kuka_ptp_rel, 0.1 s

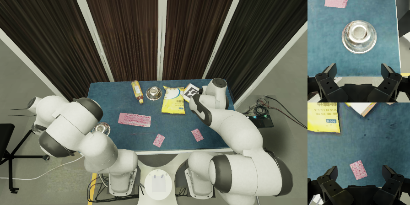R joints -7 -28 5 -161 4 134 -53, 349 -262 199, 0 0 -100, 5 -100 0, 85. L joints 2 3 53 -140 -18 122 110, 262 555 139, 2 -38 -93, -100 -6 0, 85. Camera -133 39 1189, 48 2 -88, 3 -100 0

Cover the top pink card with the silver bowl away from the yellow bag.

END
